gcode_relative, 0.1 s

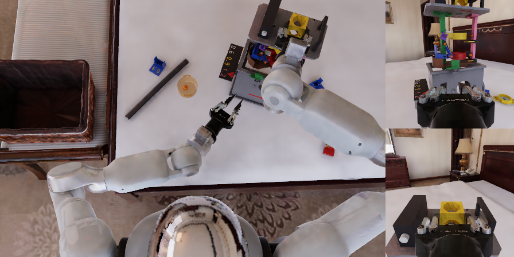R 641 -306 439, 87 -32 -37, -34 -94 0, 48. L 504 -161 212, 77 -61 -17, -62 -78 0, 26. Camera 51 11 1278, 31 -1 -95, 0 -100 1

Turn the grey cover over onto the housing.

T1 G91 G1 X0.6 Y0.1 Z-7.1 A0.0 B0.0 C0.0 S4.0
T2 G91 G1 X0.0 Y0.0 Z0.0 A0.0 B0.0 C0.0 S27.3
